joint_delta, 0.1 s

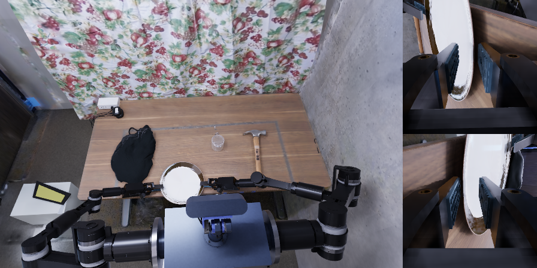R joints -44 47 -94 -52 -15 7, 378 7 26, 21 85 -49, 11 47 87, 20. L joints 49 16 -84 12 -50 41, 377 263 25, 21 -85 -49, -11 48 -87, 21. Camera -138 44 1384, 54 -3 -84, -6 -100 -1

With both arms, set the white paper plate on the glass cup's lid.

R500500500500500500497 L500503504500499500496
